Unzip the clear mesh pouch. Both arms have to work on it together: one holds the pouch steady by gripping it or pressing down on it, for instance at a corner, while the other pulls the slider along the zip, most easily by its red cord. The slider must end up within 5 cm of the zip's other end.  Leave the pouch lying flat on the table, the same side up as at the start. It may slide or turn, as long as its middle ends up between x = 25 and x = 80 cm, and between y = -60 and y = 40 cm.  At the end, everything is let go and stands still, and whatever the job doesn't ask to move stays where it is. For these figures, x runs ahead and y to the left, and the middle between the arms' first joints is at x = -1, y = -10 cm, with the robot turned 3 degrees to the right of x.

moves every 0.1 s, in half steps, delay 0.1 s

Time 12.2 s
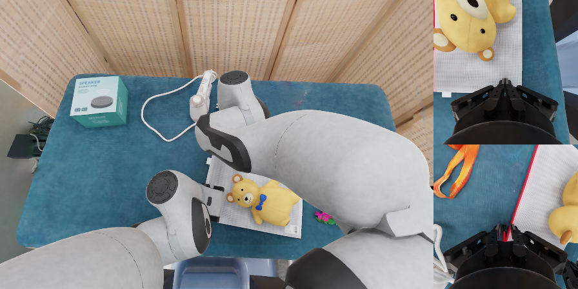C569 R518680318508598480511480403026e543548238 L496681268524597497481501402001e453527215

R487368533 L495346487
R485378533 L492366478
R484398532 L488396473
R487442522 L485444471
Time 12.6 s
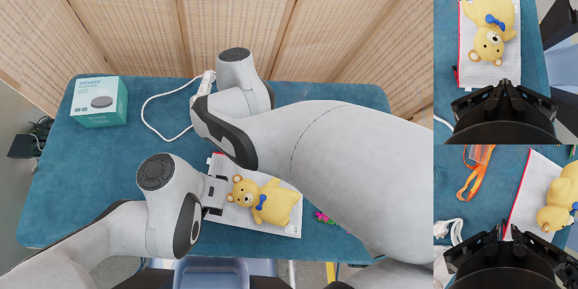C569 R518663321509598481511480403026e544542233 L498662271525597497481502402001e444522201

R488476515 L484478474495498504499
R490498512 L483500478495498504499
R492504512 L486506484495498504499
R490504512 L487506488495498504499
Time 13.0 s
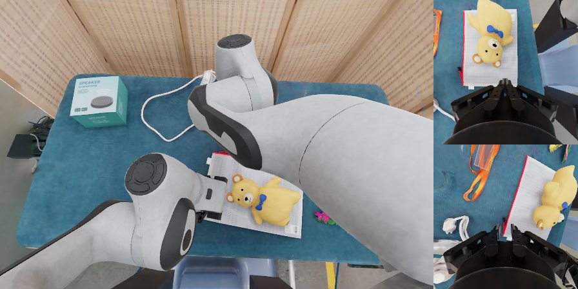C569 R517657321509598481511481403026e544540231 L497657269526597497481502402001e440520194

R492504514 L489504489495498504499
R494504513 L492502490
R498502511 L497500493
R499502509 L502498495
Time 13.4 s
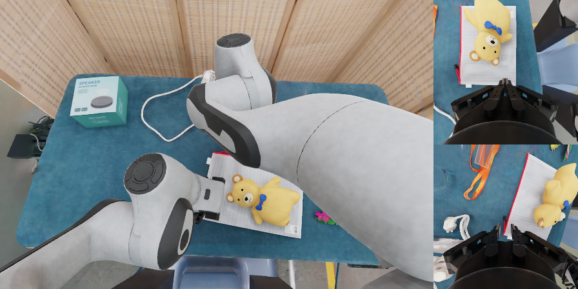C569 R516658322508598481511481403026e544541232 L496657268524597496482500402001e439520194

R502500506 L503498497
L503498497
hold
hold
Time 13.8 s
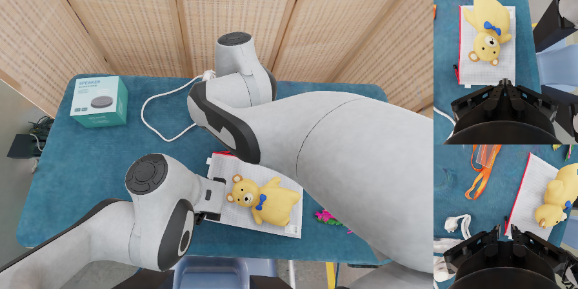C569 R516658323507598481511480403026e544542233 L496657267524597495482500402001e439520194

hold
hold
hold
hold
